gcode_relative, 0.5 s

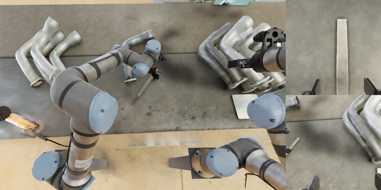R 371 -439 427, 47 2 -88, 1 -100 -2, 88. L 548 -91 39, 0 1 -100, -54 -84 -1, 72. Camera 1 -22 970, 40 -2 -91, -2 -100 2

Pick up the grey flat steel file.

T2 G91 G1 X0.1 Y-0.2 Z-3.8 A0.0 B0.0 C0.0 S71.9
